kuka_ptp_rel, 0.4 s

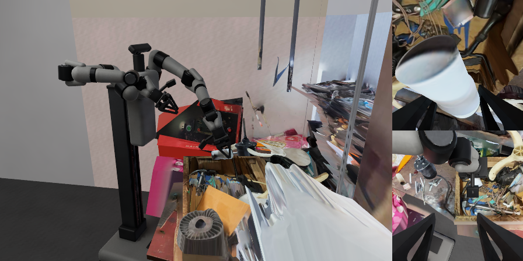R joints -152 98 -134 -129 97 34 0, 296 -215 377, 73 30 -61, 38 -92 0, 58. L joints -69 -17 -77 -49 -41 -1 -59, 544 -193 185, 45 -4 -89, -30 93 -20, 56. Camera 831 -1383 745, -33 88 -34, 94 35 0

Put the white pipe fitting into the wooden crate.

R: GRIP(59.3)
L: PTP_REL {A1 10.94, A2 -14.67, A3 7.72, A4 21.86, A5 -17.02, A6 -6.53, A7 5.74}
L: GRIP(50.3)
